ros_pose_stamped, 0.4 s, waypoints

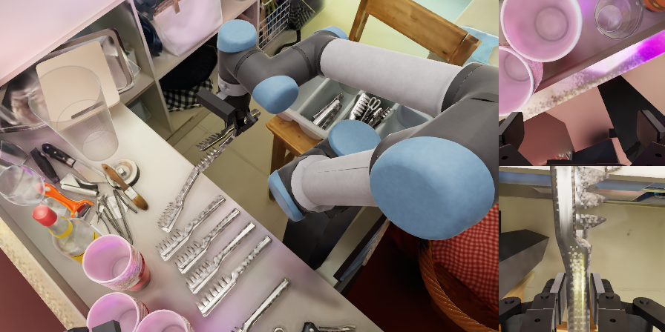R 279 -391 121, 0 10 -99, 100 -1 -1, 19. L 65 160 319, -1 1 -100, -86 50 1, 85. Camera -89 10 960, 28 -36 -89, -79 -62 0
right_pose: {position: {x: 0.2789, y: -0.3912, z: 0.1211}, orientation: {x: -0.710, y: -0.702, z: -0.034, w: 0.037}}
right_gripper: {position: 0.0187}
left_pose: {position: {x: 0.0653, y: 0.1599, z: 0.3185}, orientation: {x: 0.498, y: -0.867, z: -0.004, w: 0.001}}
left_gripper: {position: 0.0849}

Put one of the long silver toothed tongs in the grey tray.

right_pose: {position: {x: 0.3063, y: -0.5822, z: 0.0628}, orientation: {x: -0.705, y: -0.698, z: -0.089, w: 0.089}}
right_gripper: {position: 0.0000}
left_pose: {position: {x: 0.0653, y: 0.1600, z: 0.3184}, orientation: {x: 0.498, y: -0.867, z: -0.004, w: 0.001}}
